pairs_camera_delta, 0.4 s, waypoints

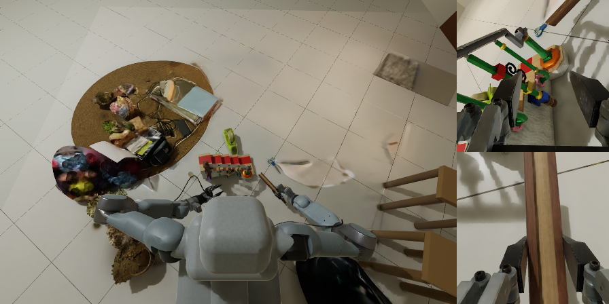R 343 278 1374, -32 -10 94, 76 -62 19, 33. L -46 241 1210, 76 -29 58, 15 95 28, 47. Camera 1453, 2 -41 -91

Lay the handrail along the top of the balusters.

R: position x=-102 y=-20 z=-68 rotation rx=+6.6 ry=-11.5 rz=-18.2 grip=-33 | L: position x=+60 y=-15 z=-32 rotation rx=-22.4 ry=-5.6 rz=+8.0 grip=-1
